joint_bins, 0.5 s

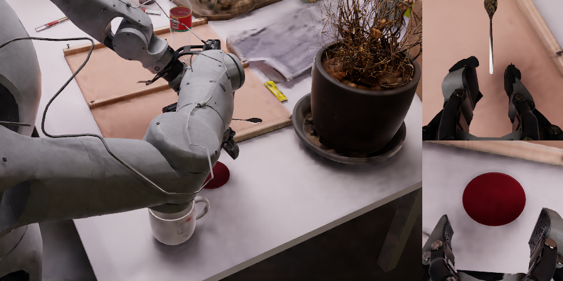R joints -17 -95 2 -48 -35 -41 69, 440 63 35, -1 9 -100, 99 15 0, 100. L joints 16 -38 14 -84 10 3 -11, 524 239 57, 58 -37 -73, -52 -85 1, 29. Camera 79 -659 842, 33 66 -67, 89 -45 0

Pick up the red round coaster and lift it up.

125 112 115 158 121 124 112 211 114 160 123 90 108 116 102 63
